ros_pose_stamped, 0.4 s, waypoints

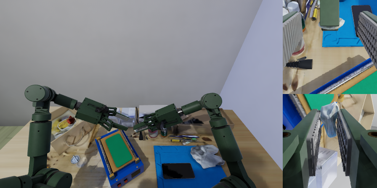R 502 21 200, 0 87 -50, 0 50 87, 15. L 501 78 239, 0 -87 -50, -100 0 -1, 51. Base. Camera 108 -1 696, 81 0 -59, 0 -100 -1
right_pose: {position: {x: 0.5020, y: 0.0211, z: 0.1997}, orientation: {x: 0.001, y: 0.866, z: 0.501, w: 0.001}}
right_gripper: {position: 0.0146}
left_pose: {position: {x: 0.5015, y: 0.0782, z: 0.2386}, orientation: {x: 0.610, y: -0.614, z: 0.355, w: 0.353}}
left_gripper: {position: 0.0506}
base: {forward: 0.0000, left: 0.0000, turn_left: 0.000}

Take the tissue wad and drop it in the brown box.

right_pose: {position: {x: 0.5018, y: 0.0213, z: 0.1994}, orientation: {x: 0.001, y: 0.866, z: 0.501, w: 0.001}}
right_gripper: {position: 0.0094}
left_pose: {position: {x: 0.5001, y: 0.0347, z: 0.1988}, orientation: {x: 0.610, y: -0.615, z: 0.355, w: 0.353}}
left_gripper: {position: 0.0524}
